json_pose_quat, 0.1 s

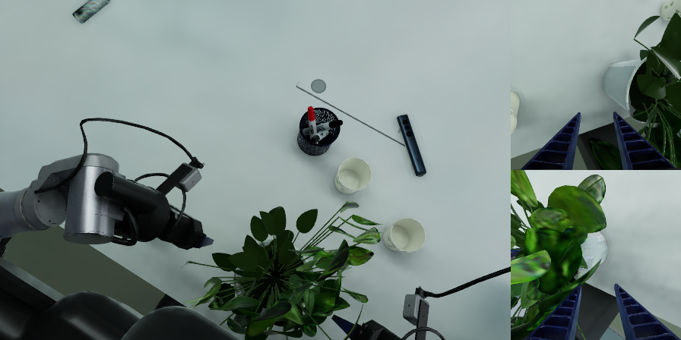R 208 -198 164, 9 64 -76, 0 -77 -64, 45. L 208 117 165, 18 -45 -87, 0 -89 46, 45. Camera 199 -11 1032, 20 12 -97, 52 -86 0
{"right": {"position": [0.208, -0.198, 0.164], "rotation": [0.340, -0.939, 0.014, -0.043], "gripper": 0.045}, "left": {"position": [0.208, 0.117, 0.165], "rotation": [0.237, 0.967, 0.022, 0.087], "gripper": 0.045}}

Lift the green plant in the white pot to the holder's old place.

{"right": {"gripper": 0.044}, "left": {"position": [0.208, 0.116, 0.166], "rotation": [0.238, 0.967, 0.022, 0.088], "gripper": 0.044}}
